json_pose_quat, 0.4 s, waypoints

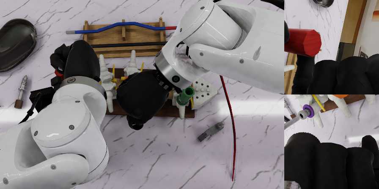R 346 13 123, 12 -2 -99, 41 -91 7, 42, tips -25 -113 211, -14 -165 205, -24 -125 103, -9 -127 94, 10 -120 89. L 389 173 190, 9 60 -79, 98 -20 -4, 21, tips -4 144 195, 3 163 185, -15 136 94, 0 136 82, 16 127 79. Camera 151 -2 700, 35 2 -93, 0 -100 -2
{"right": {"position": [0.346, 0.013, 0.123], "rotation": [0.022, 0.975, 0.214, 0.055], "gripper": 0.042, "thumb": [-0.025, -0.113, 0.211], "index": [-0.014, -0.165, 0.205], "middle": [-0.024, -0.125, 0.103], "ring": [-0.009, -0.127, 0.094], "little": [0.010, -0.120, 0.089]}, "left": {"position": [0.389, 0.173, 0.190], "rotation": [0.217, -0.737, -0.593, -0.239], "gripper": 0.021, "thumb": [-0.004, 0.144, 0.195], "index": [0.003, 0.163, 0.185], "middle": [-0.015, 0.136, 0.094], "ring": [0.000, 0.136, 0.082], "little": [0.016, 0.127, 0.079]}}

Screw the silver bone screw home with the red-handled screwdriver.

{"right": {"rotation": [0.023, 0.976, 0.212, 0.053], "gripper": 0.045, "thumb": [-0.024, -0.114, 0.211], "index": [-0.013, -0.164, 0.205]}, "left": {"position": [0.390, 0.172, 0.190], "rotation": [0.197, -0.786, -0.526, -0.259], "gripper": 0.003, "index": [0.002, 0.164, 0.186]}}
